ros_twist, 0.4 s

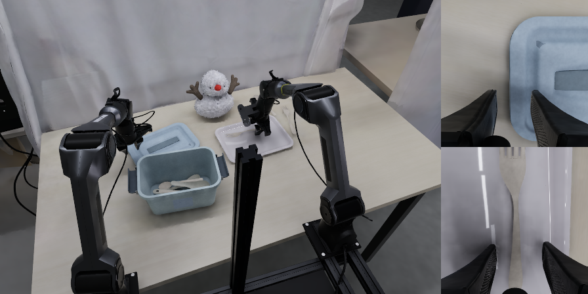R 485 -263 24, 24 7 -97, 97 2 25, 45. L 465 206 70, 24 4 -97, 26 -97 2, 34. Camera -323 118 838, 66 -20 -72, -29 -96 0

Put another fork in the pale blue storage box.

right_twist: {linear: {x: 0.001, y: -0.001, z: -0.003}, angular: {x: 0.01, y: 0.01, z: -0.01}}
right_gripper: {position: 0.019}
left_twist: {linear: {x: 0.000, y: 0.000, z: 0.000}, angular: {x: 0.00, y: 0.00, z: 0.00}}
left_gripper: {position: 0.035}
